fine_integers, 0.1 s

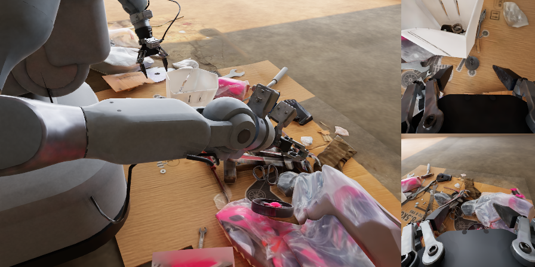R 417 -326 220, 78 24 -59, 28 -96 -2, 101. L 318 375 114, 8 -48 -87, -99 -13 -2, 89. Camera -64 -801 718, 36 72 -59, 90 -44 1
41680,-32624,21966,-26518,-3620,-13498,10140,31846,37533,11404,20754,-18362,5575,8922

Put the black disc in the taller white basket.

41680,-32624,21966,-26518,-3620,-13498,10140,31251,38627,8944,20962,-17555,6077,9014
